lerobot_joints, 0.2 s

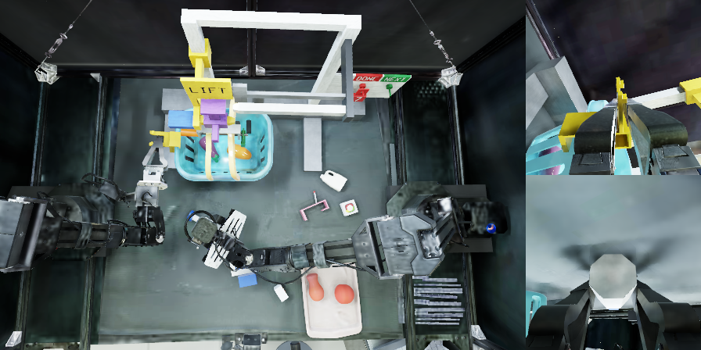R joints 10 38 0 -65 32 93, -16 116 23, 36 60 -71, -86 50 -1, 33. L joints -9 15 53 -98 -95 -54, 174 222 158, 100 0 0, 0 -23 97, 3. Camera 1 -1 899, 14 -3 -99, 0 -100 3
{"right_j1.pos": 10.2, "right_j2.pos": 38.2, "right_j3.pos": -0.4, "right_j4.pos": -64.9, "right_j5.pos": 31.8, "right_j6.pos": 92.7, "right_grip.pos": 54, "left_j1.pos": -9.1, "left_j2.pos": 15.0, "left_j3.pos": 53.1, "left_j4.pos": -98.2, "left_j5.pos": -94.8, "left_j6.pos": -54.4, "left_grip.pos": 4}

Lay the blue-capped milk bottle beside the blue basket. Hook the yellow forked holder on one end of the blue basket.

{"right_j1.pos": 10.4, "right_j2.pos": 38.8, "right_j3.pos": -1.1, "right_j4.pos": -67.3, "right_j5.pos": 31.0, "right_j6.pos": 94.9, "right_grip.pos": 0, "left_j1.pos": -8.5, "left_j2.pos": 15.8, "left_j3.pos": 51.6, "left_j4.pos": -98.0, "left_j5.pos": -95.4, "left_j6.pos": -53.5, "left_grip.pos": 0}
